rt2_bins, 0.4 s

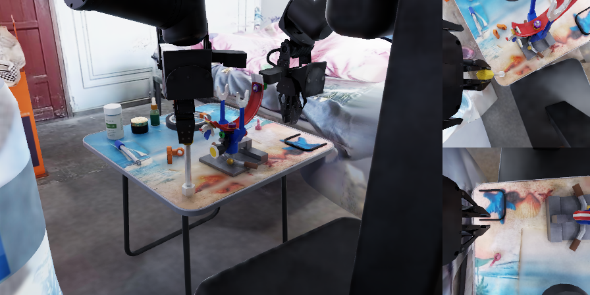R 349 -238 63, 2 1 -100, 100 -2 2, 17. L 280 202 153, -1 -1 -100, -87 49 0, 24. Camera -349 657 461, 69 -61 -40, -66 -75 0

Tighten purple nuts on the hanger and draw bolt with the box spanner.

0 129 126 124 128 128 128 211 128 128 125 128 128 128 255
